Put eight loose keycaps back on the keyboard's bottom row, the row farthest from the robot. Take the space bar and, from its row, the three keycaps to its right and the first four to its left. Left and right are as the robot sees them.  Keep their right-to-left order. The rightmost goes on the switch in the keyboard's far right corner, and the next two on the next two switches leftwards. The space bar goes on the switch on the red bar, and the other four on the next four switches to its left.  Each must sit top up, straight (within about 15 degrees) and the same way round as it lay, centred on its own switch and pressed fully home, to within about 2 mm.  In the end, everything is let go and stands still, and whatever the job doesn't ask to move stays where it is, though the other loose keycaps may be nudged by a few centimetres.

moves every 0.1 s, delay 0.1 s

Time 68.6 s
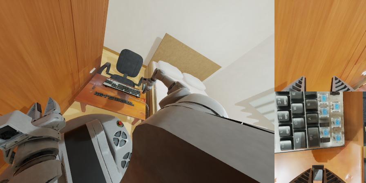C543 R588664417504600507512493599013e584564326 L436602299445535576570469565035e502565151 E457554

R468484529503497503500e476495519
R488491513
R498498502
hold
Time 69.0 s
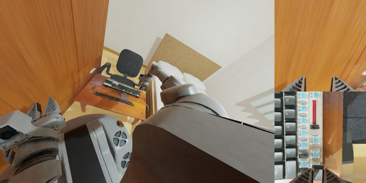C543 R580660425502600509510491599013e576564333 L436602299445535576570469565035e502565151 E457554

hold
hold
hold
hold
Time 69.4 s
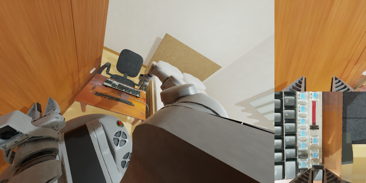C543 R580660425502600509509491599013e576564333 L436602299445535576570469565035e502565151 E457554

hold
R500502500
R500504499
R500505499
R499505500
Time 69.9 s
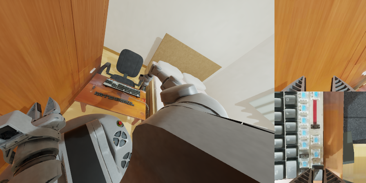C543 R580661424502600509510491599013e576564333 L436602299445535576570469565035e502565151 E457554

R499505501
R499505500
R499504501
R499504501
